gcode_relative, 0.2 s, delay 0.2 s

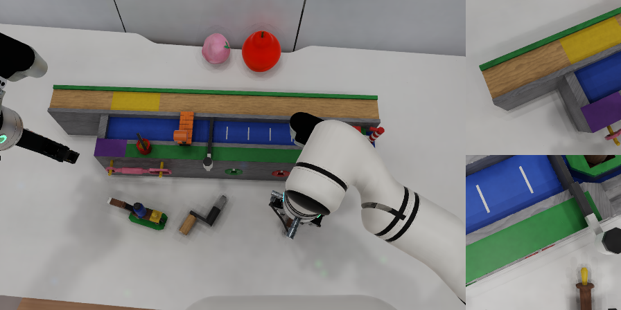R 292 -57 66, 11 -5 -99, -35 -94 0, 31. L 346 336 171, 21 -8 -98, -35 -94 0, 40. Camera 112 40 771, 38 2 -93, 6 -100 0

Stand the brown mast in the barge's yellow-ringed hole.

T1 G91 G1 X7.6 Y-3.0 Z-14.4 A0.2 B0.1 C-0.1 S30.5
T2 G91 G1 X0.0 Y0.0 Z0.0 A0.0 B0.0 C0.0 S39.7
